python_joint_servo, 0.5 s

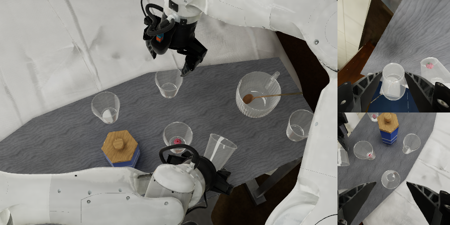R joints 23 -52 -41 -75 38 -10 71, 464 -201 136, -13 23 -97, 87 50 0, 81. L joints 17 -80 15 -118 64 -16 -58, 230 -199 55, 27 -54 -79, 80 59 -13, 48. Camera 51 -10 967, 34 -15 -93, -41 -91 0
right.servo_j([0.406, -0.908, -0.716, -1.312, 0.657, -0.173, 1.242])
right.gripper.move(0.081)
left.servo_j([0.297, -1.396, 0.260, -2.067, 1.124, -0.280, -1.007])
left.gripper.move(0.048)

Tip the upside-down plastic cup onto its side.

left.servo_j([0.283, -1.376, 0.399, -2.088, 1.358, -0.267, -0.948])
left.gripper.move(0.046)
